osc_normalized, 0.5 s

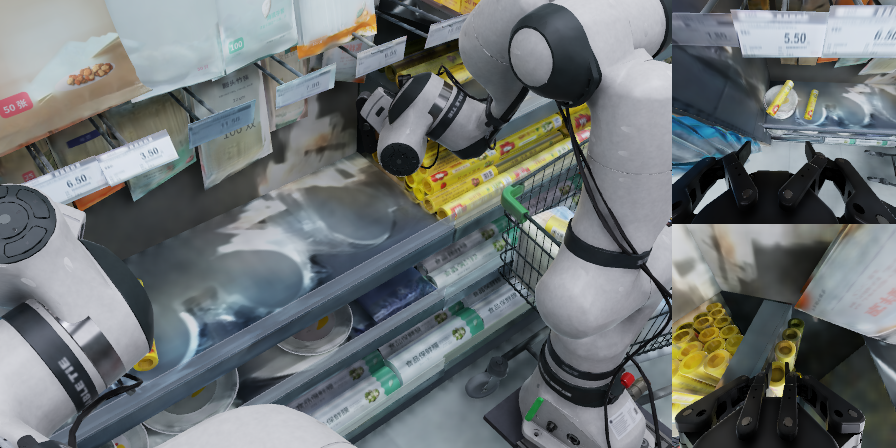R 629 -509 268, 67 -71 -22, 31 -1 95, 25. L 353 361 412, 51 1 -86, 2 -100 -1, 89. Camera -264 384 1052, 58 -45 -68, -61 -79 0

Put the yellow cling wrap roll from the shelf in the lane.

[-0.005, 0.463, -0.088, -0.072, 0.155, 0.100, -0.45, 0.000, 0.000, 0.000, 0.000, 0.000, 0.000, -0.99]
